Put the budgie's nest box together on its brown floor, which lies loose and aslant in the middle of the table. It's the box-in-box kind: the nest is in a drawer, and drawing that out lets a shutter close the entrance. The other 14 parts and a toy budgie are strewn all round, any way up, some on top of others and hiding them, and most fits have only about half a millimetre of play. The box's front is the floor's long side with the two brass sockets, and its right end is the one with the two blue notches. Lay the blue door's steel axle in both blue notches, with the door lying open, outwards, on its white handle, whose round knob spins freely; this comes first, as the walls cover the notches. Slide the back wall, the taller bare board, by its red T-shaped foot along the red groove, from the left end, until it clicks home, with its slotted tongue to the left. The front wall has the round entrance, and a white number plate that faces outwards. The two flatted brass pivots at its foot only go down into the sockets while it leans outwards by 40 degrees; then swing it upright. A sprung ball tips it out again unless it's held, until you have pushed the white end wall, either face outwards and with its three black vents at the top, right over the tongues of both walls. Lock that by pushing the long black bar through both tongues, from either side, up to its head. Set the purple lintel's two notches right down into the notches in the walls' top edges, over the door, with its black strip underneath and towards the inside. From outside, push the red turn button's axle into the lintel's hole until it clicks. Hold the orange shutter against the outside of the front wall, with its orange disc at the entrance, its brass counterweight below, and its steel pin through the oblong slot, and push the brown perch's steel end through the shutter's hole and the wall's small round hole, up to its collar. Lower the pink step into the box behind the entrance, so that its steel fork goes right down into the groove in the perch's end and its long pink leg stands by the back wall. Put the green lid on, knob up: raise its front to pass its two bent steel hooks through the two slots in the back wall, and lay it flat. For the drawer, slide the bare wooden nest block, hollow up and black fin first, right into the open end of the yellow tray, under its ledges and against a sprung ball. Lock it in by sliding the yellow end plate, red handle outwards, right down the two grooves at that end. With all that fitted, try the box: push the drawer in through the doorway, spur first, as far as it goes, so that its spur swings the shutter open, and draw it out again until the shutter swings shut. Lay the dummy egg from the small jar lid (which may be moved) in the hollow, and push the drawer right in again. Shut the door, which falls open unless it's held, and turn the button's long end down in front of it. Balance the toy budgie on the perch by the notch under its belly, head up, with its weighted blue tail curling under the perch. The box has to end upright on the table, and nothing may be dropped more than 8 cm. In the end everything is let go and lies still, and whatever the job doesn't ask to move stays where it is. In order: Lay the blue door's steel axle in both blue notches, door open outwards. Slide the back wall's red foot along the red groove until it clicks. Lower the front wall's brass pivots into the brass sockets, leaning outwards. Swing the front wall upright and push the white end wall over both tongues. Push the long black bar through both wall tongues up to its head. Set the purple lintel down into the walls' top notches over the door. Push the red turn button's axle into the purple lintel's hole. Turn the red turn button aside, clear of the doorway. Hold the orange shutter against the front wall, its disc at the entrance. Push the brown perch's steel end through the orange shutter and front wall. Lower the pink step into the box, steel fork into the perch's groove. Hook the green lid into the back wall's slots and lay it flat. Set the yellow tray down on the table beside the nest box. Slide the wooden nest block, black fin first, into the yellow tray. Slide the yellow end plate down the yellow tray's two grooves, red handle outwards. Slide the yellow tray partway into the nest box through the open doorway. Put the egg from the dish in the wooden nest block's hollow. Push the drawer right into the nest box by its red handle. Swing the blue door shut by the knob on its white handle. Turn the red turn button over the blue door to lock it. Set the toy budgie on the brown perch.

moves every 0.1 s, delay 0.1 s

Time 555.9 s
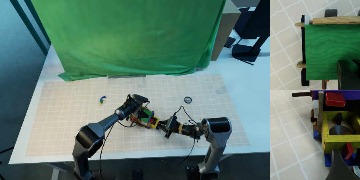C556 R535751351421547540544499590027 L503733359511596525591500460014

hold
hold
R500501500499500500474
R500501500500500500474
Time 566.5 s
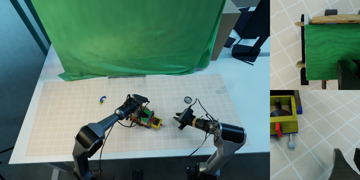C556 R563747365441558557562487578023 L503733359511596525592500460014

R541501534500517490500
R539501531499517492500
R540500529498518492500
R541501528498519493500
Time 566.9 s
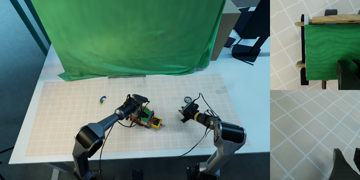C556 R574746376457561566572478566023 L502733359511596525592500460014

R538501526498518494500
R538499525498519494500
R540498525497520494500
R535498521497518495500
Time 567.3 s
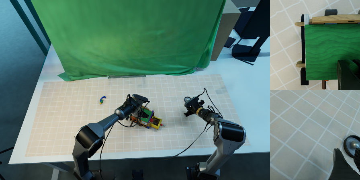C556 R585745385474563573581473552023 L502733359511596525592500460014

R536498521497519496500
R538497521496521497500
R531498516497518498500
R532497514496519499500
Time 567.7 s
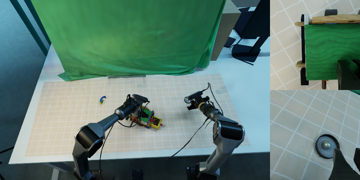C556 R594743392490565575588470538023 L502733359511596525592500460014

R534496514496521499500
R536495514495525500500
R535495512494526500500
R531496509494526503500
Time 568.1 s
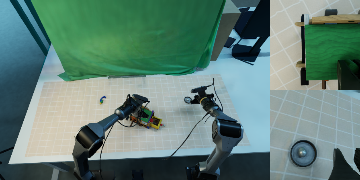C556 R604740399509567574594470516023 L502733359511596525592500460014

R527497506493526505500
R520499502491524507500
R514501499490523508500
R506504496489522509500
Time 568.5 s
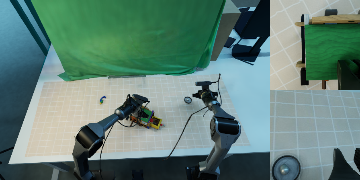C556 R611737403524572565597476491023 L502733359511596525592500460014

R501505495489521510500
R494507493489521512500
R489508492488520514500
R481509490487518516500
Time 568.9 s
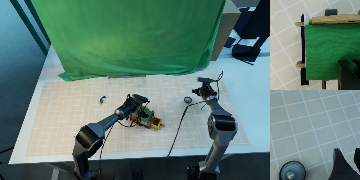C556 R611738403529581551595484472023 L502733359511596525592500460014

R475510489486517517500
R469510488485515517500
R467510488485512516500
R475509489488508512500
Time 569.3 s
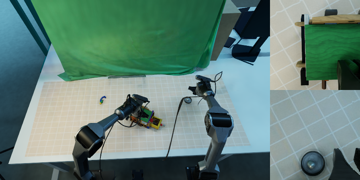C556 R603739401521591535590496457023 L502733359511596525592500460014

R479508490490506510500
R482508491491505508500
R483508492492505507500
R485507493493504506500
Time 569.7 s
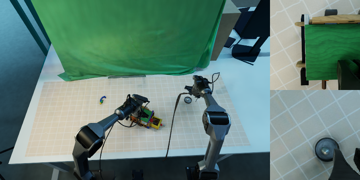C556 R596741399514595527588501452023 L502733359511596525592500460014

R490505494494502504500
R494506495495502503500
R495507495495502503500
R494509495495502503500
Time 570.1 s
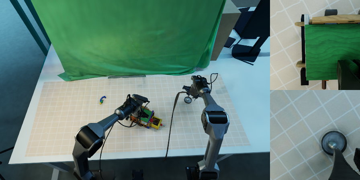C556 R592742398509597522586503449023 L502733359511596525592500460014

R493509495495501503500
R493509495495501502500
R495507496496501502500
R498505496496501501500
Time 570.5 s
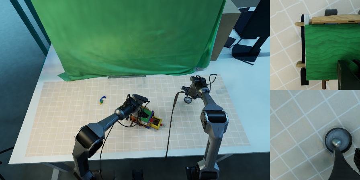C556 R590744398507598519586504449023 L502733359511596525592500460014

R499503496497501501500
R500502496497501500500
R500502496497501500500
R501502496497501500500
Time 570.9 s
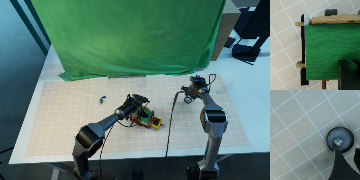C556 R589745398506598519586504448023 L502733359511596525592500460014

R501502497
R501502497
R500501499
hold
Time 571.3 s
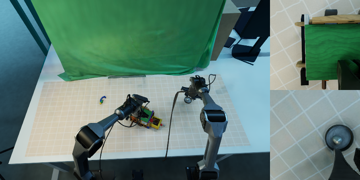C556 R589745397506598516585503448023 L502733359511596525592500460014

hold
R501507501
R500513503
R500519503
R500520504
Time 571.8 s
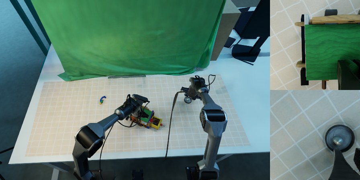C556 R589747397506599516585503447023 L502733359511596525592500460014

R500515503
R501513503
R501511503
R502509503
